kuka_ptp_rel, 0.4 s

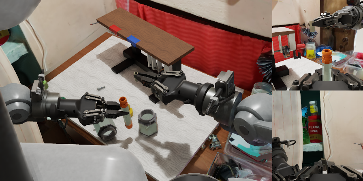R joints 97 10 -157 126 81 25 -21, 418 -82 244, 47 88 -5, 88 -47 -2, 11. L joints 154 29 -95 -115 -68 -11 20, 381 -40 152, 15 -97 -21, -99 -15 1, 20. Camera -123 -199 736, 69 16 -70, 12 -99 -12

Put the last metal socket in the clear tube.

R: PTP_REL {A1 -9.46, A2 -2.02, A3 6.07, A4 2.83, A5 -5.83, A6 1.56, A7 5.70}
R: GRIP(0.1)
L: GRIP(7.0)
